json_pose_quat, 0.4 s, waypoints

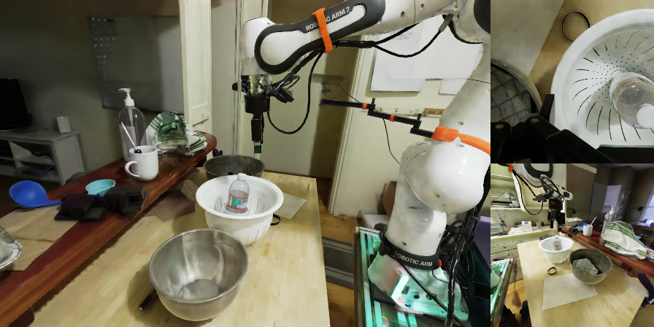R 439 -39 282, -9 -5 -99, -28 96 -2, 88. Camera 212 636 512, 35 -86 -37, -92 -39 4
{"arm": {"position": [0.439, -0.039, 0.282], "rotation": [0.047, 0.142, -0.989, 0.019], "gripper": 0.088}}

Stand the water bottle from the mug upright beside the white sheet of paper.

{"arm": {"position": [0.460, 0.033, 0.272], "rotation": [0.001, 0.157, -0.988, -0.001]}}
